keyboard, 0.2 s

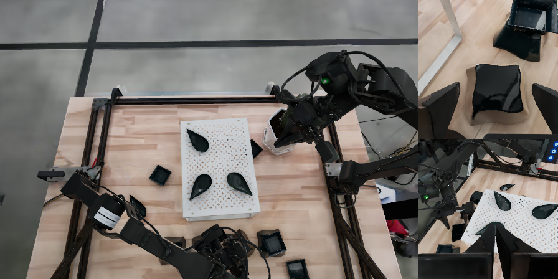R 167 543 219, -71 60 -37, -41 8 91, 0. L 92 865 -11, 55 77 33, 52 -1 -85, 74. Camera 914, 0 92 39, 100 0 0

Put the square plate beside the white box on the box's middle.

L> a15 r24 s10 e5
